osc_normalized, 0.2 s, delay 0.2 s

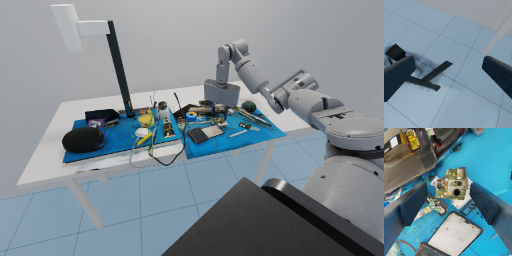R 507 -661 39, 7 -15 -99, -96 -29 -3, 59. L 516 411 -230, 74 0 -67, 2 -100 2, 94. Base. Head -43 38. Camera 40 -39 551, 58 -54 -61, -68 -73 0

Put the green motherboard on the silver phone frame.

[-0.003, 0.001, -0.005, -0.003, 0.004, -0.001, -0.23, 0.000, 0.000, 0.000, 0.000, 0.000, 0.000, -1.00, 0.000, 0.000, 0.000, 0.000, 0.000]
